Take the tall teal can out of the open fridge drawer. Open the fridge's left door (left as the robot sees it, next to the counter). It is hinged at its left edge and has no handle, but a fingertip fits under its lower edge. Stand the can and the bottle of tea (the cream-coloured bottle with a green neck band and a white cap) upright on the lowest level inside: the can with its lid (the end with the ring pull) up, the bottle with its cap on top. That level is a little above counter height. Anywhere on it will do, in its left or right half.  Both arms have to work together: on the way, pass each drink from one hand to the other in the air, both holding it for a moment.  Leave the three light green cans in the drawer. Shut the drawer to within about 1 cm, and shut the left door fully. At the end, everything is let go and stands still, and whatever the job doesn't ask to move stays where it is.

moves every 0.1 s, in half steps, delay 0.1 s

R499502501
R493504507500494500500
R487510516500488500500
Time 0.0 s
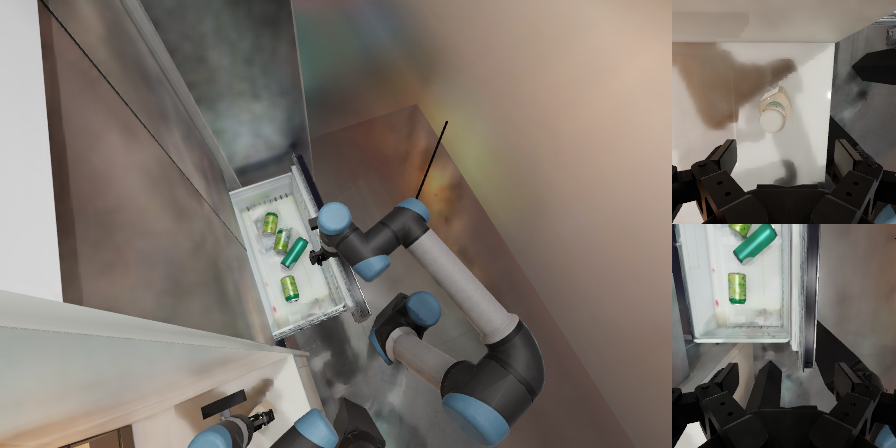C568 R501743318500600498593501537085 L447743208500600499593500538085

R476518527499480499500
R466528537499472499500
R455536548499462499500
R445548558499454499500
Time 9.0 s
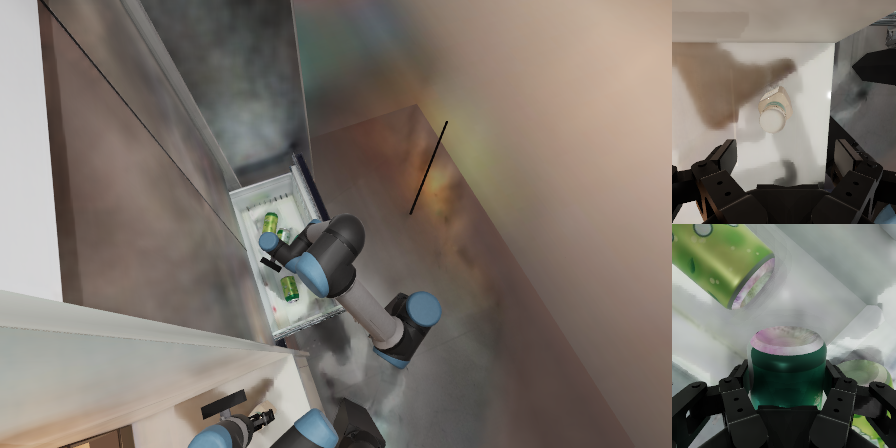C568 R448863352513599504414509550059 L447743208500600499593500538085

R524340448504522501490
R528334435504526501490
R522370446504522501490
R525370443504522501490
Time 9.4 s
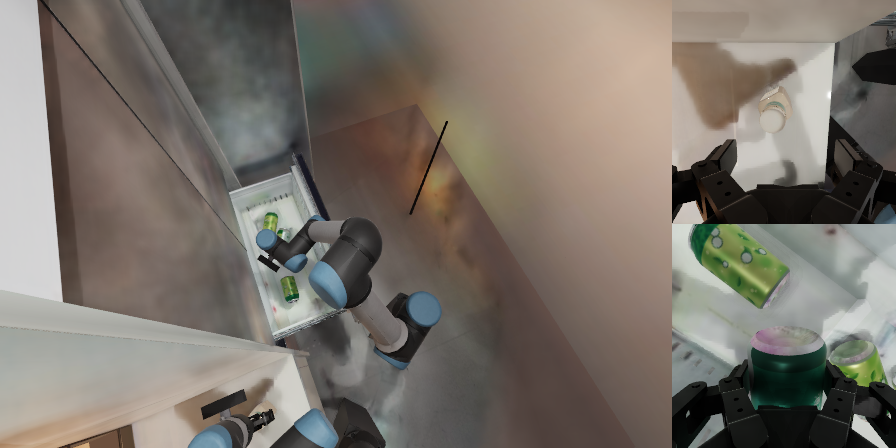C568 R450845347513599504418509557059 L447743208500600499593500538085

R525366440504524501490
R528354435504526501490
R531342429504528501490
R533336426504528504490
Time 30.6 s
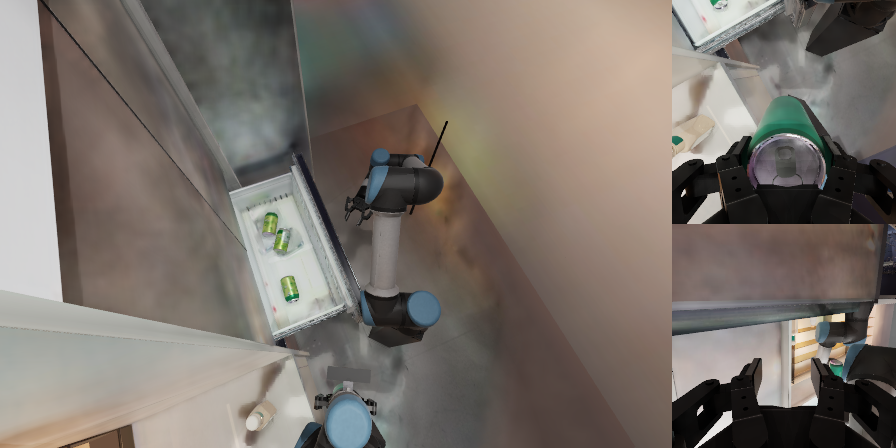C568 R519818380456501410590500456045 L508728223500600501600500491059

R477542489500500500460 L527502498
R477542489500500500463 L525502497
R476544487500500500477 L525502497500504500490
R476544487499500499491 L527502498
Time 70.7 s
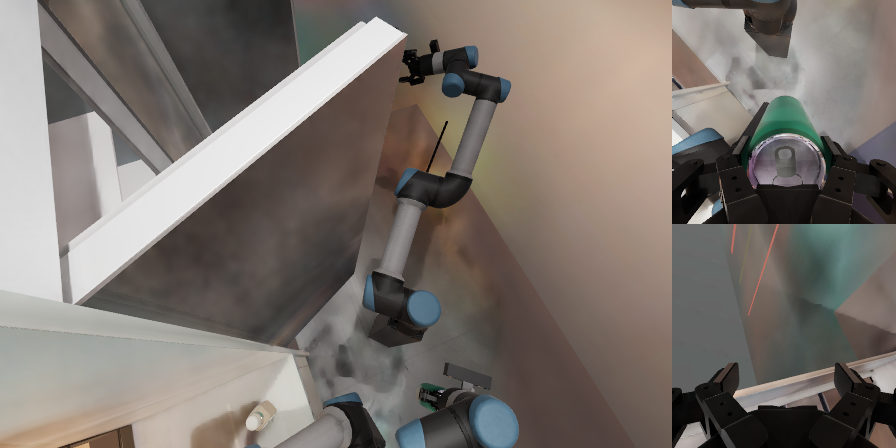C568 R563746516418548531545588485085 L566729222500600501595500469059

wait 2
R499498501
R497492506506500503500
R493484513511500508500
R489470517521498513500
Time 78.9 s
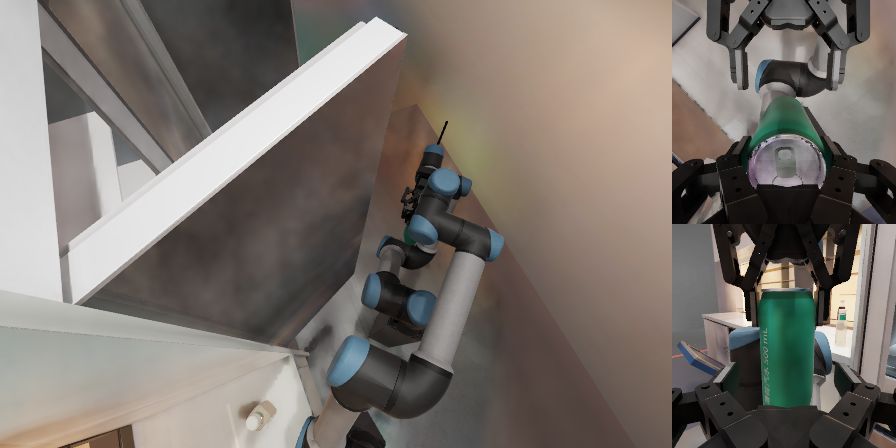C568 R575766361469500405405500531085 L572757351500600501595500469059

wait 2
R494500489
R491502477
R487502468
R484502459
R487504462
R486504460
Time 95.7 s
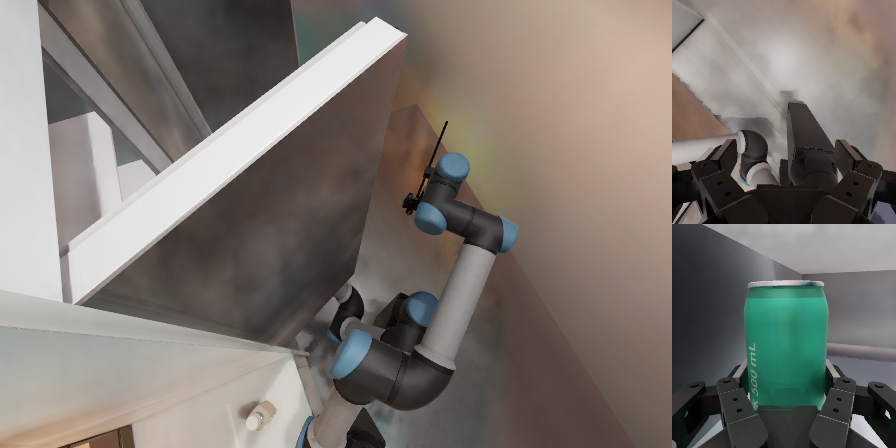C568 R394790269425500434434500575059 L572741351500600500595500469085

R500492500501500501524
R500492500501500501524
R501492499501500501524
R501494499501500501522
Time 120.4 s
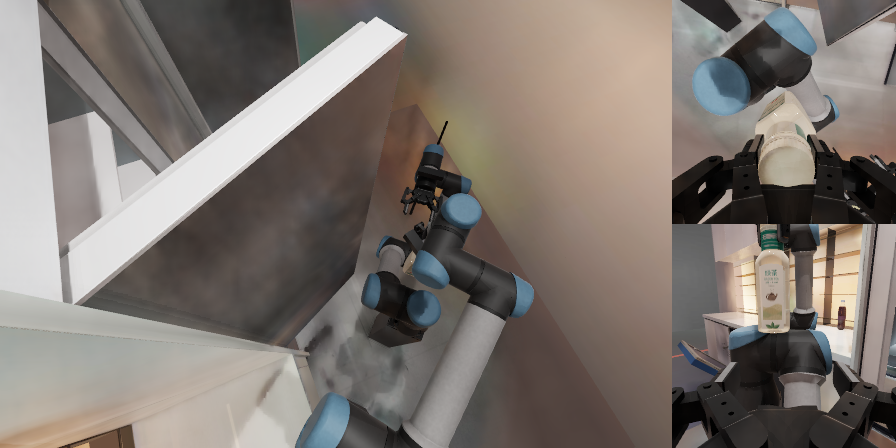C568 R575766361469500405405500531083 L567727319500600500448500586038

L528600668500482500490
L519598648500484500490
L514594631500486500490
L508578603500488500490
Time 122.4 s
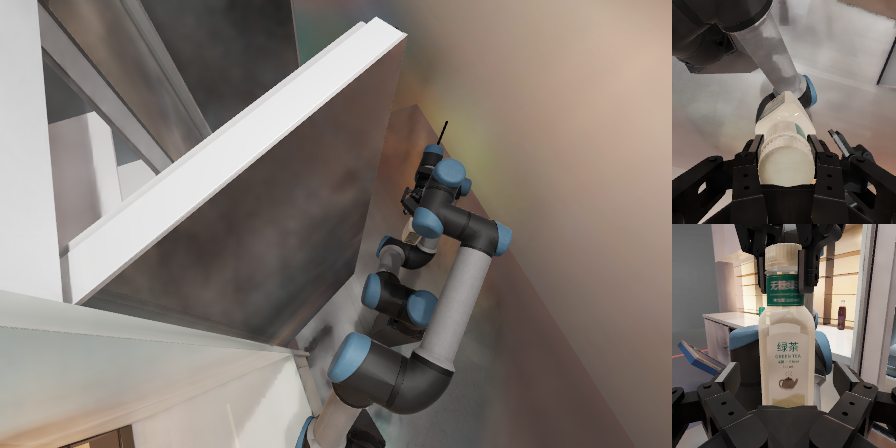C568 R575766361469500405405500531083 L572747351500600500439500579038

R486498458
R487498462
R486498460
R487498459
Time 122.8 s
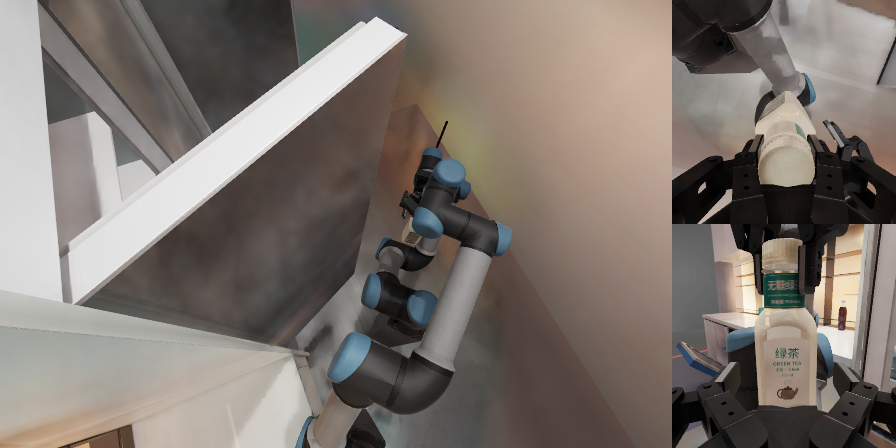C568 R574766357469500405405500531083 L572747351500600500439500579038

R486498458
R486496455
R487496459
R490498465
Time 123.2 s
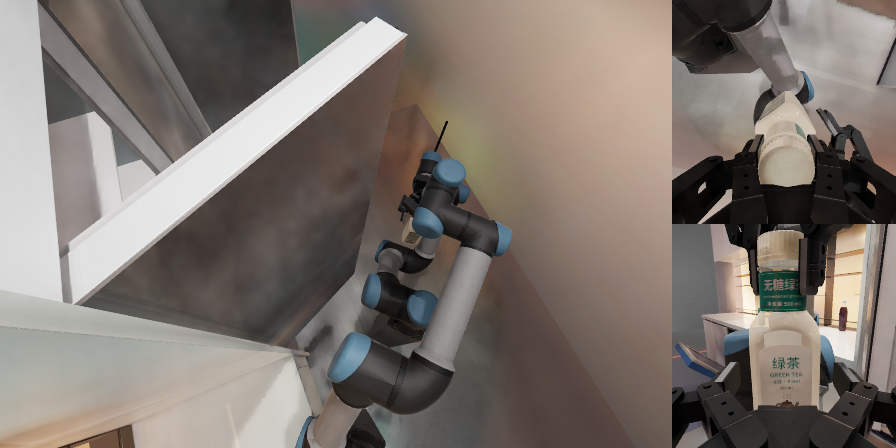C568 R572766351469500405405500531083 L572747351500600500439500579038

R490498470
R493498476
R494498480
R496498487501502501460
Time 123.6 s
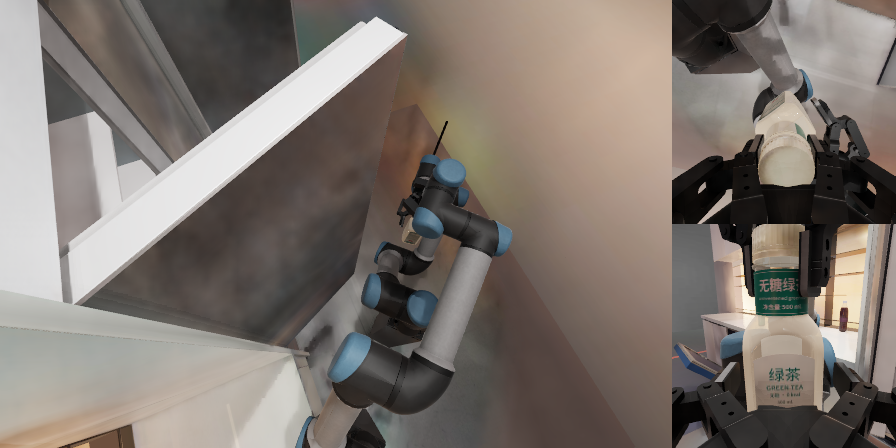C568 R571766348469500405405500531083 L572747351500600500439500579038

R497500492501502501460
R500500494500500500460
hold
R500500497500500500460
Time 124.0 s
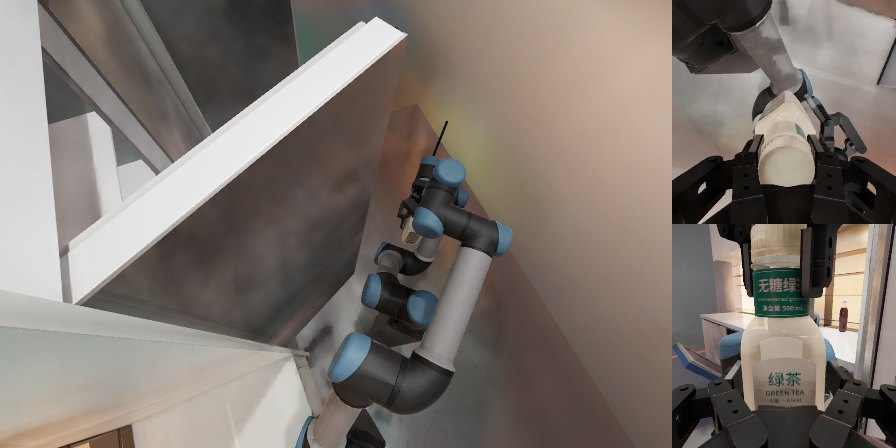C568 R570766347469500405405500531057 L572747351499600500439500579038

R499500499500500500460
R499500499500500500460
R499500499500500500460
hold
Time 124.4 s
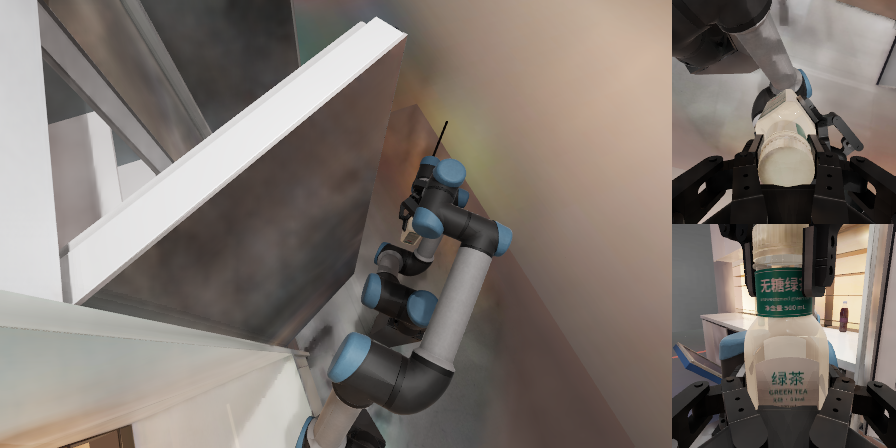C568 R570765347469500405405500531056 L572747351499600500439500579038

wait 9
L500500500501500499532
L500500500501500499532
L501500501501500499532
L501500501500500500532
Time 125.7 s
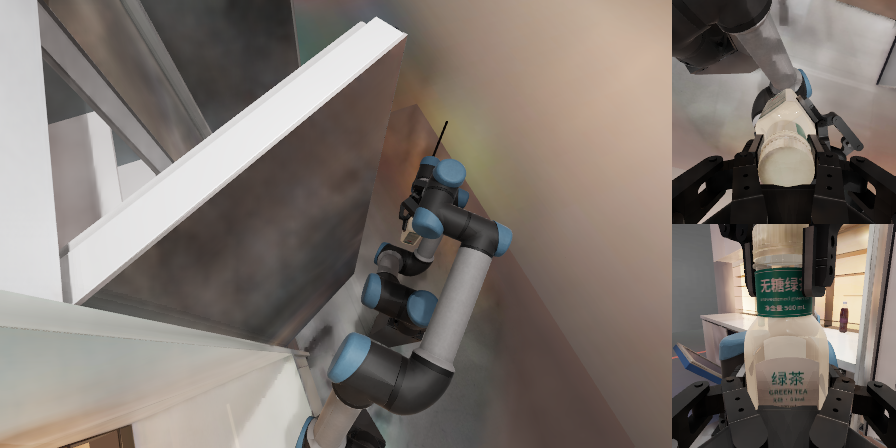C568 R570765347469500405405500531056 L572747351500600500439500579040

L500502500500500500527
L500504500500500500512
L500506500
L500506500
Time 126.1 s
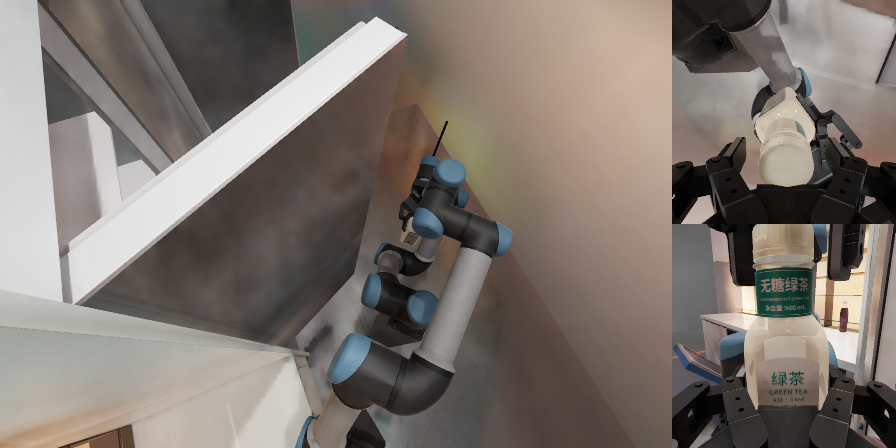C568 R570765347469500405405500531056 L572747351500600501439500579070

L500504500
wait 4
L499490499
L499478499
L500468500
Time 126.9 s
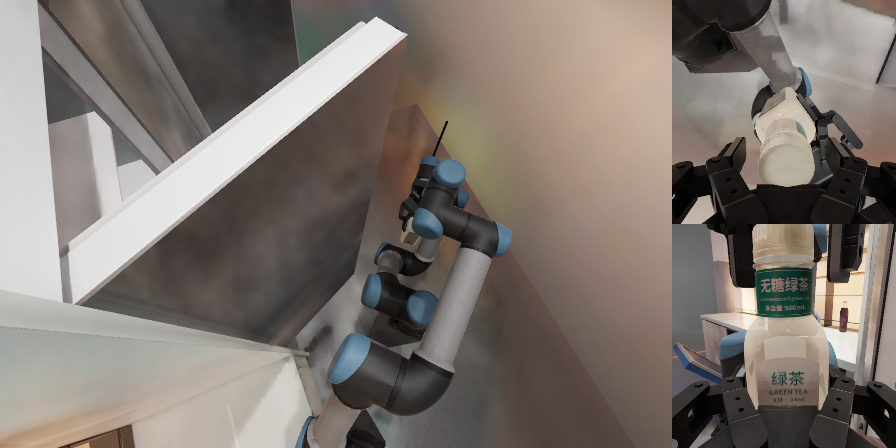C568 R570766347469500405405500531056 L572747351500600500439500579070

L500462500
L501462501
L501464501
L500470503
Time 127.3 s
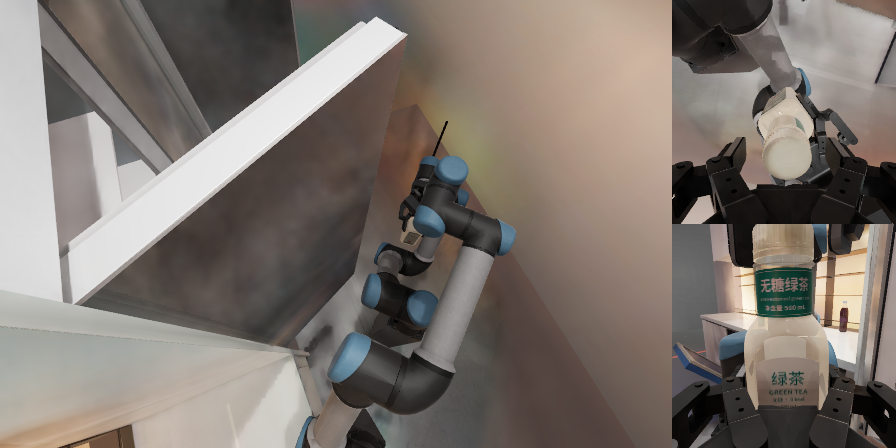C568 R570766347469500405405500531056 L572742351500600500439500579070

L500472503
L501476504
L501478504
L500480503
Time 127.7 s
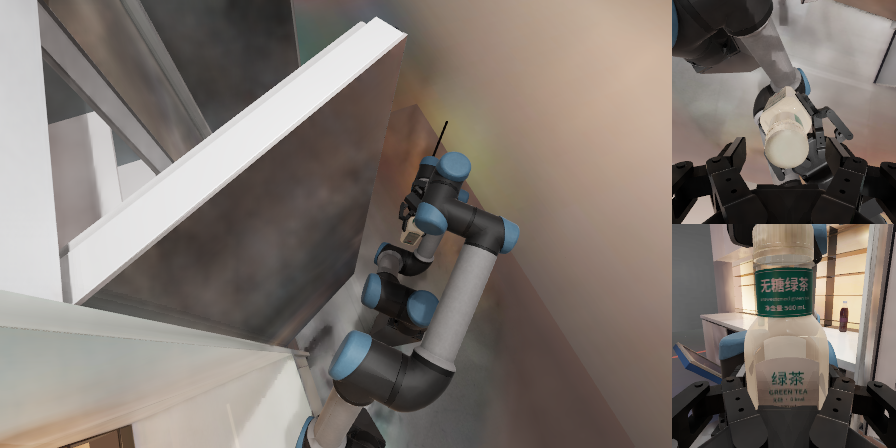C568 R570766347469500405405500531056 L572738351500600501439500579070

L500482503
L501484501
L500486503
L500488503
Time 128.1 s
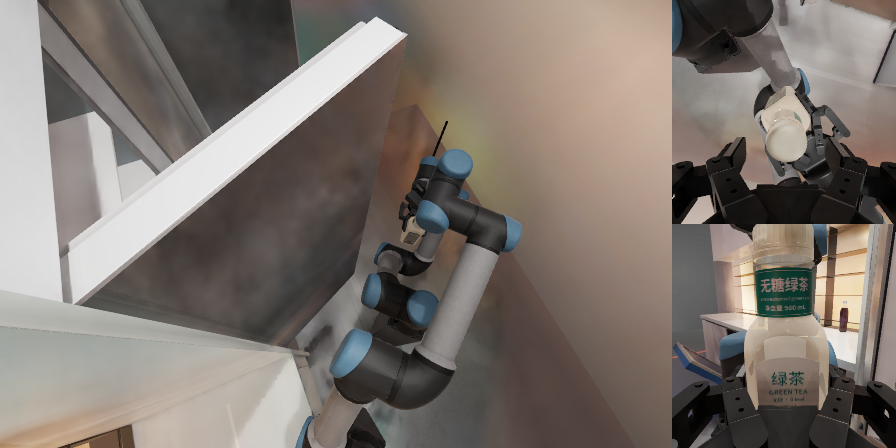C568 R570766347469500405405500531056 L572736351500600501439500579070

L501490504
L501490504
L501492504
L500492503
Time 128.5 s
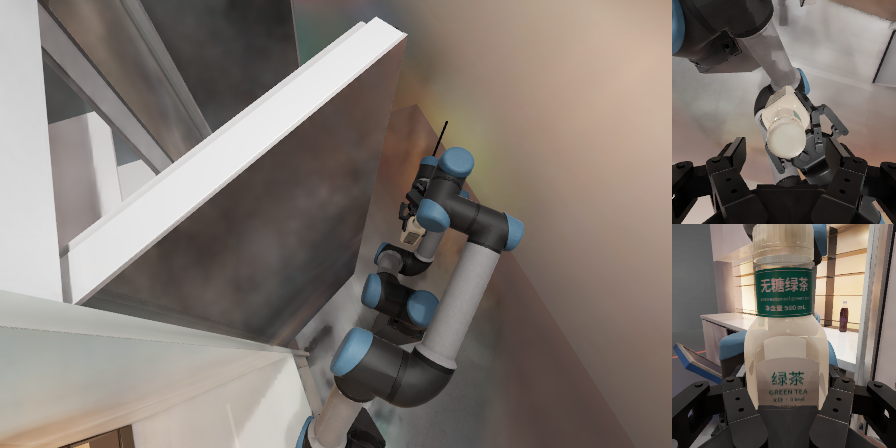C568 R570766347469500405405500531056 L572734351500600501439500579070

L501494501
L501494501
L500494503
L500494503
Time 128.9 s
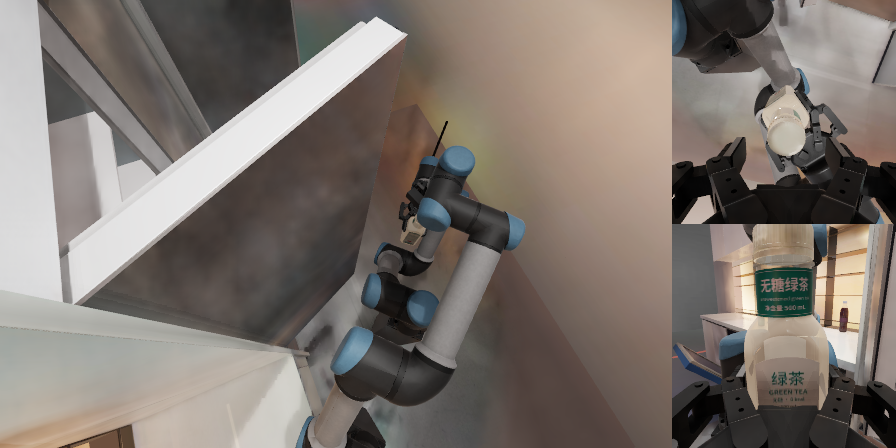C568 R570766347469500405405500531056 L572733351500600501439500579070

L500494503
L500496503
L500496503
L501496504
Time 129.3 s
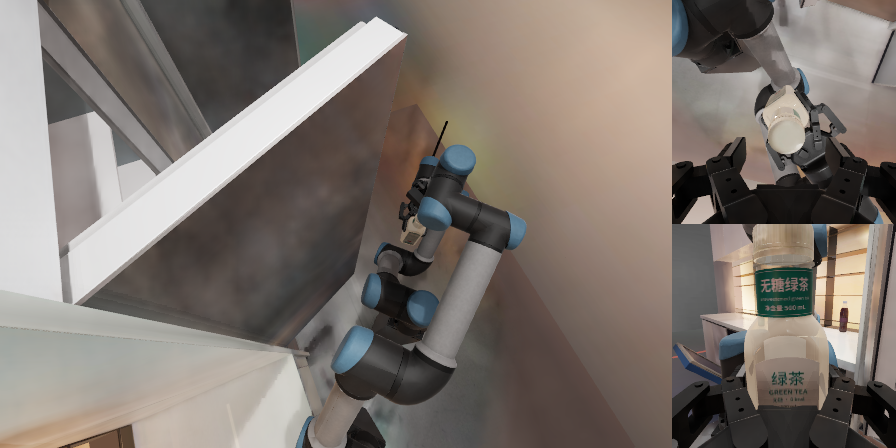C568 R570766347469500405405500531056 L572732351500600501439500579070

L501496504
L501496504
hold
hold
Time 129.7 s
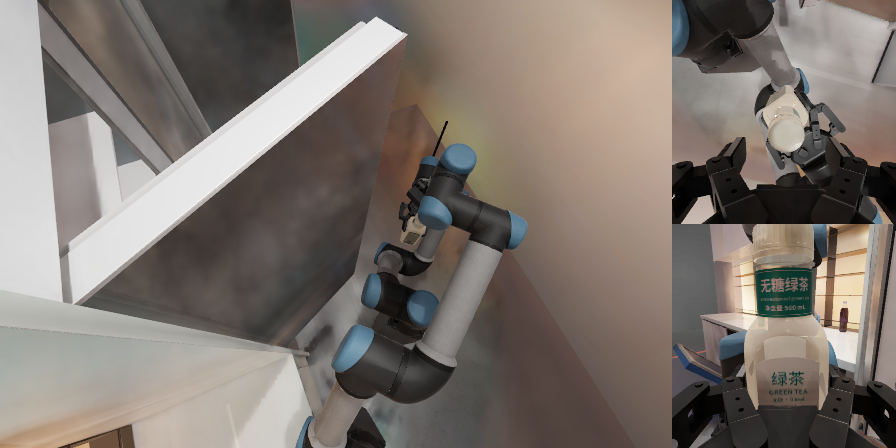C568 R570766347469500405405500531056 L572731351500600501439500579070

hold
hold
hold
hold
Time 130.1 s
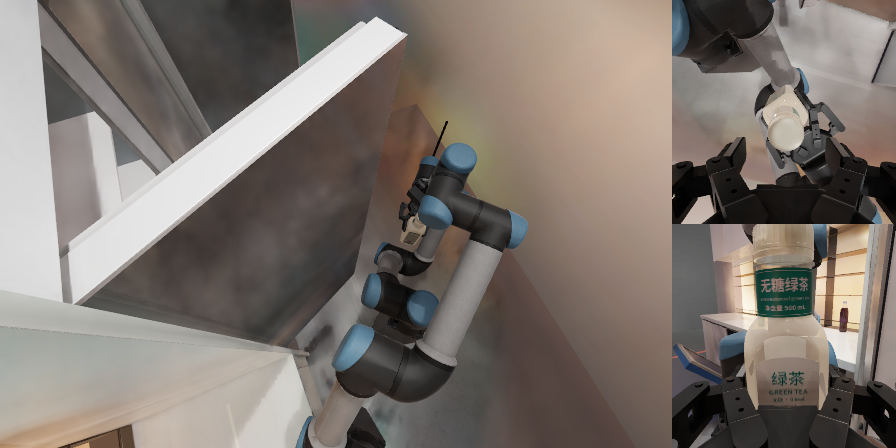C568 R570766347469500405405500531056 L572731351500600500439500579070

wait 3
R496500501
R480502503500502500490
R456504510500506500490
R427506515500508500490
R393510521500512500490
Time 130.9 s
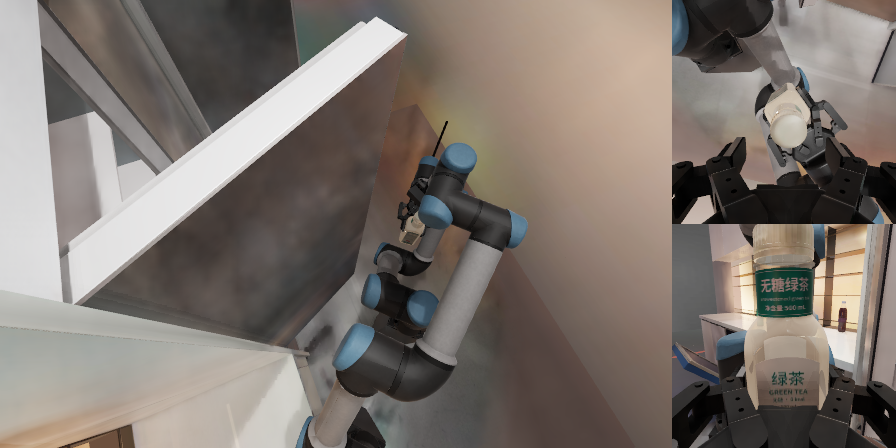C568 R568766347468500405405500532056 L572731351500600500439500579070

R359514524500514500490
R328516524500516500490
R298520523500520500490
R272524520500522500490
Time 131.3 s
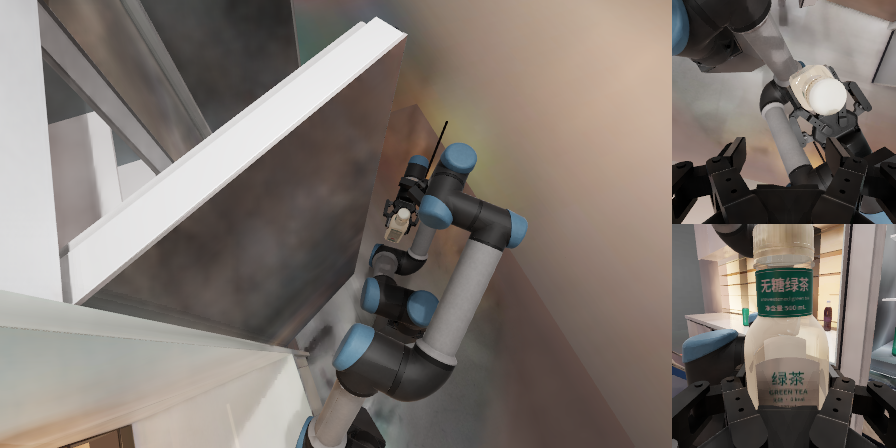C568 R553766350463500407407500537056 L572731351500600500439500579070

R248526516500524500490
R229530508500526500490
R288524501500522500490
R277526493500522500490
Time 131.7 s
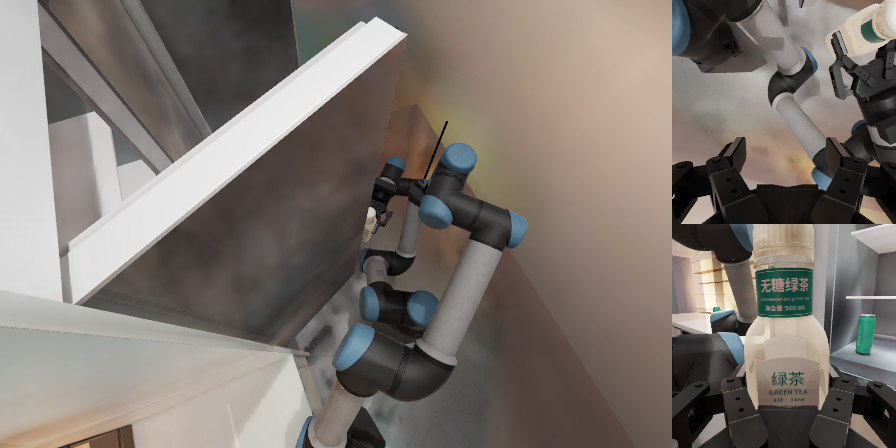C568 R524769352454500411411500546056 L572731351500600500439500579070

R265526482500524500490
R235530469499526501490
R286526472499522501490
R272528461499524501490
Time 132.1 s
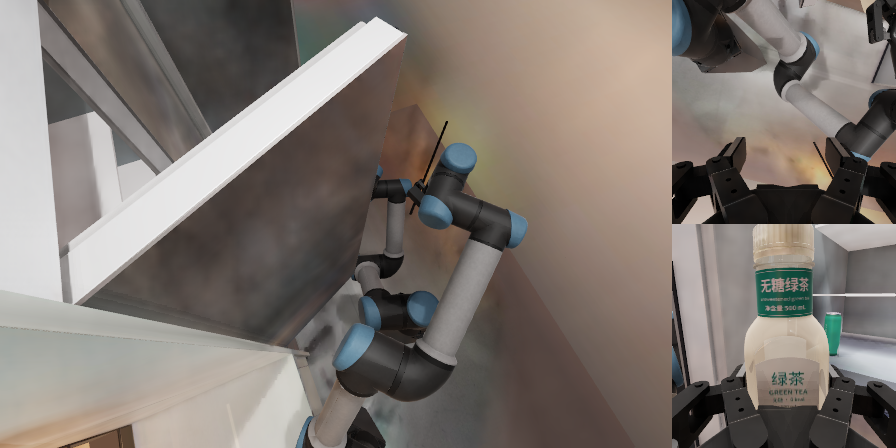C568 R496771351446500416416500554056 L572731351500600500439500579070

R263530446500526500490
R242532431500528500490
R295528441500522500490
R289528429499524499490
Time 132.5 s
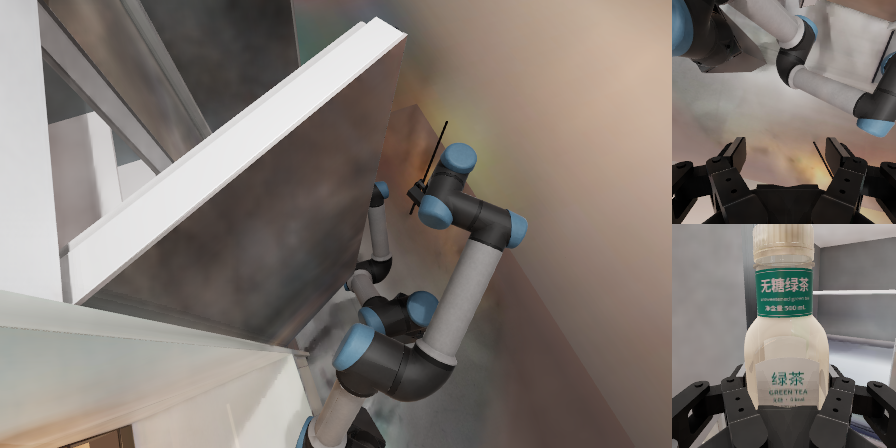C568 R467774345437500422422499563056 L572731351500600500439500579070

R287530417499524499490
R274532398499528499490
R270534383500528500490
R324528405500522500490
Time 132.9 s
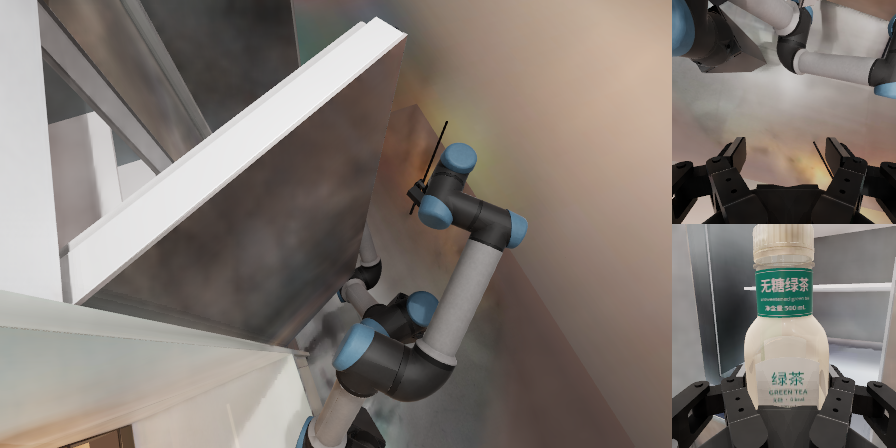C568 R441777336430500429429500570056 L572731351500600500439500579070

R335528399500522500490
R347528394500522500490
R345530384500524500490
R351532378500524500490
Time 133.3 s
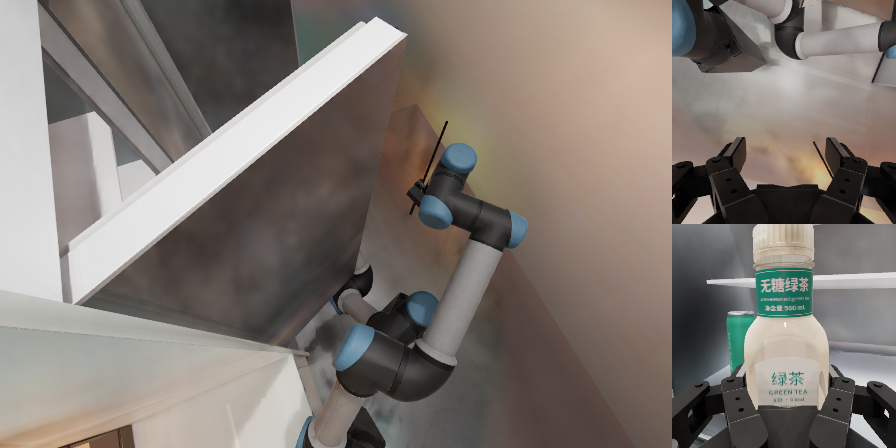C568 R420779323423500436436500577056 L572731351500600500439500579070

R363530376500522500490
R382528383500520500490
R400526393500518500490
R420522407500516500490
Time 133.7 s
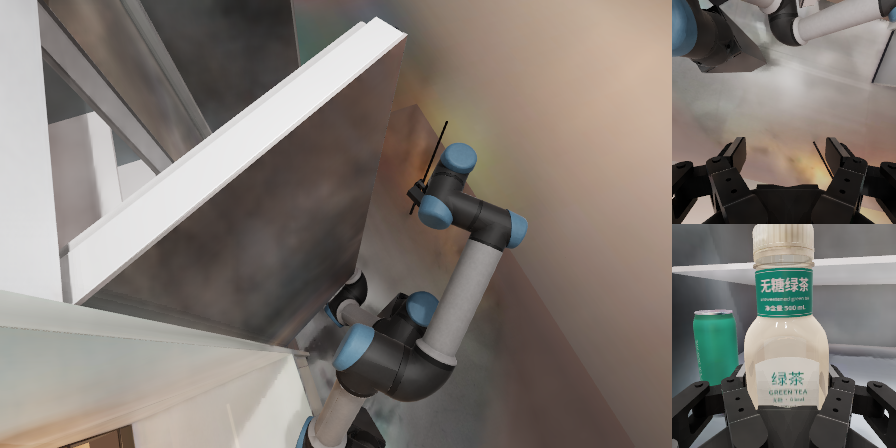C568 R403782309417500444444500583056 L572731351500600500439500579070

R440520424500514500490
R459516445500510500490
R476512465500506500490
R487510479
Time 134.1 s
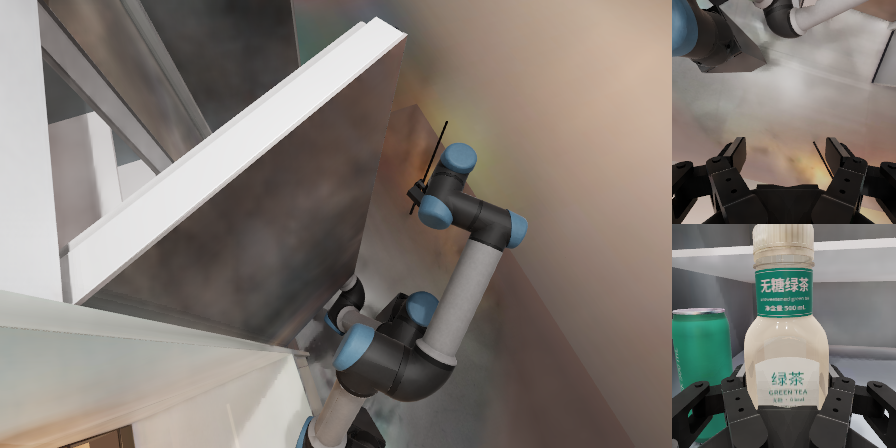C568 R394784299414500449449500586056 L572731351500600500439500579070

R494508489
R497508494
R499506496
R500506497
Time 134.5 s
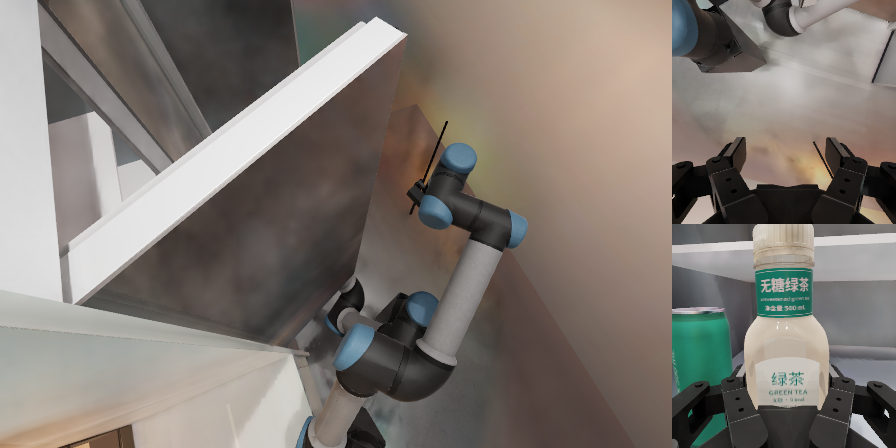C568 R393784298414500449449500586056 L572731351500600500439500579070

R500504500
hold
hold
hold
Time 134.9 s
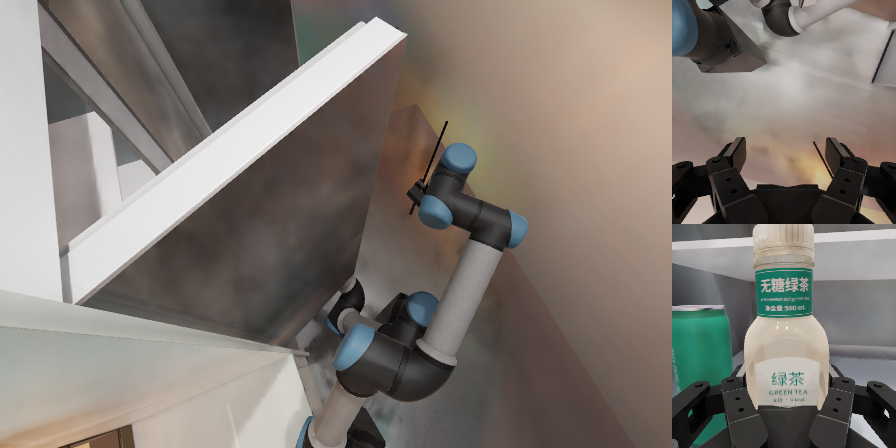C568 R393785297414500450450500586056 L572731351500600500439500579070

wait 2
R500502500
R500504500
R501504501
R501506501
R501506501
R500508500
R500508500
R500508500
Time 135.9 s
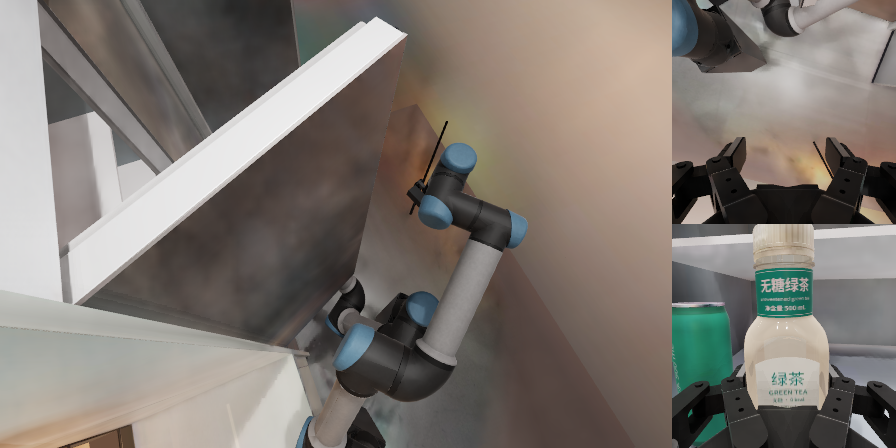C568 R393786297414500450450500586056 L572731351500600500439500579070

R500508500
R500508500
R500508500
R500508500
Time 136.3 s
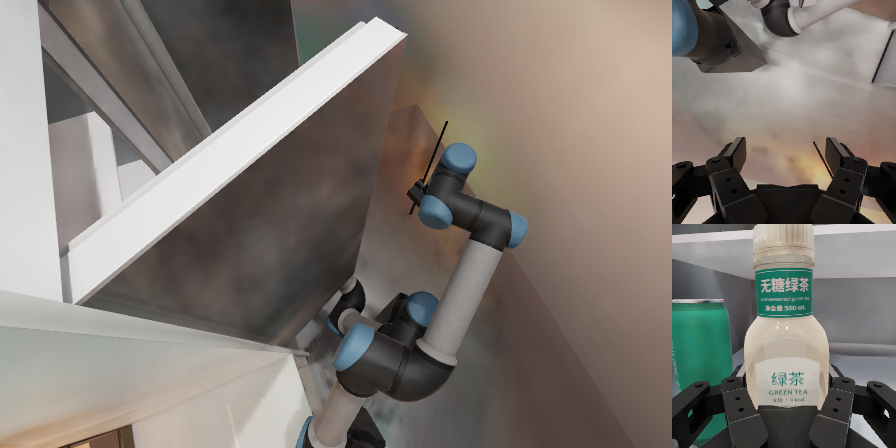C568 R393787297414500449449500586056 L572731351500600500439500579070

R500508500
R500508500
R500508500
R500508500
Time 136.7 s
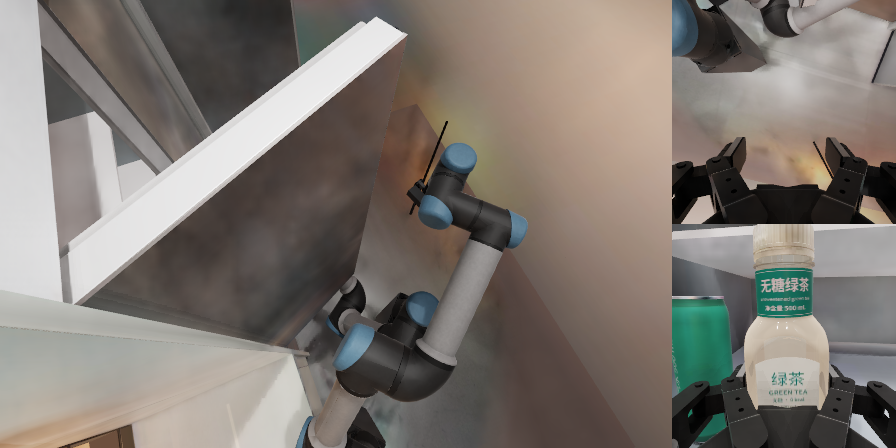C568 R393788297414500449449500586056 L572731351500600500439500579070

R500508500
R500508500
R500506500
R500508500
